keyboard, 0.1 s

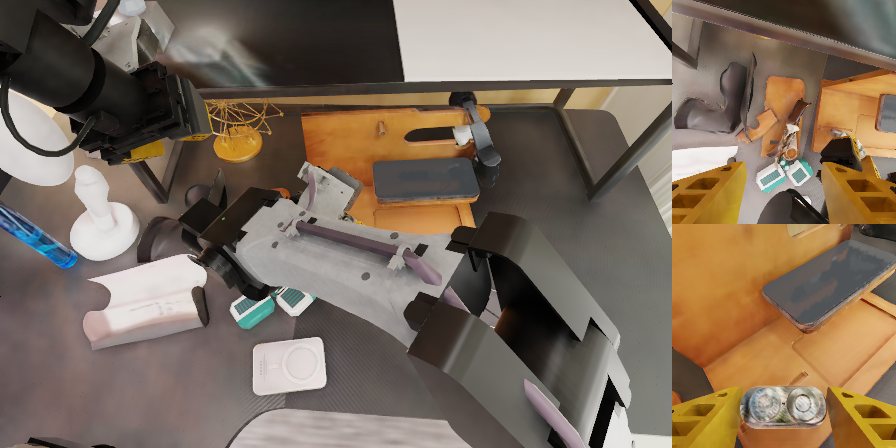R -7 454 291, 51 50 71, 79 6 -61, 51. L -190 301 304, 15 90 41, 95 -24 18, 47. Camera 552, -2 85 53, 100 3 0

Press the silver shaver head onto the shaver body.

R> f3 x11
